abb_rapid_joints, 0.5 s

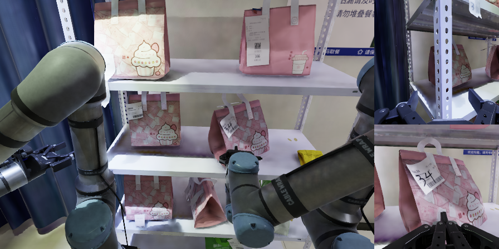R joints 4 -86 -136 -140 4 181, 384 -66 482, 100 -1 0, -1 -100 0, 0. L joints 24 -86 -130 -144 49 179, 250 534 517, 91 -42 0, -42 -91 0, 88. Camera -349 10 966, 87 14 -47, 16 -99 0
T_ROB_R: MoveAbsJ [4.0,-85.8,-136.2,-139.6,4.2,180.9], vmax, fine, tool0;
T_ROB_R: g_MoveTo 0.2;
T_ROB_L: MoveAbsJ [23.9,-85.6,-129.7,-144.4,48.6,179.4], vmax, fine, tool0;
T_ROB_L: g_MoveTo 87.6;

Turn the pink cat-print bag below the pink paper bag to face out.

T_ROB_R: MoveAbsJ [-0.1,-91.5,-130.6,-139.8,0.2,181.5], vmax, fine, tool0;
T_ROB_R: g_MoveTo 0.0;
